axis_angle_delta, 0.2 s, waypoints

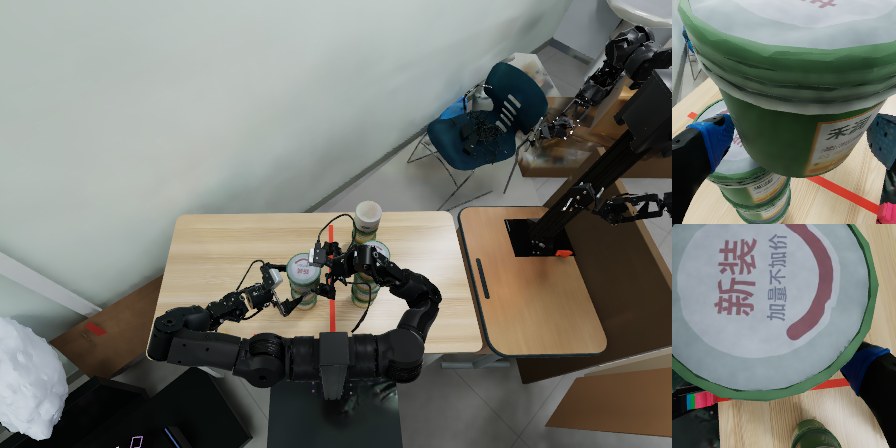R 251 52 358, 8 71 -70, 99 -12 0, 87. L 244 95 331, 45 -85 -26, -88 -47 0, 86. Camera -153 18 1322, 51 -3 -86, -3 -100 2

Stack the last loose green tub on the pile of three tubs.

right position: 2.7 0.7 -0.2; rotation: -0.68 0.02 0.73 1.4; gripper: 6.1
left position: 2.6 0.8 0.0; rotation: -0.15 0.03 0.99 1.0; gripper: 6.2
